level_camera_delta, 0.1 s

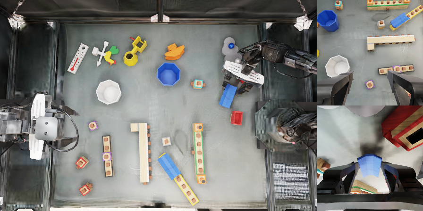R 288 838 140, -21 86 -46, 91 0 -41, 43. L -225 594 1, 57 82 -1, -1 0 -100, 55. Camera 864, 1 100 10, 100 -1 0

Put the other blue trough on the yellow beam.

R499500499500499500487 L500500500500500500501
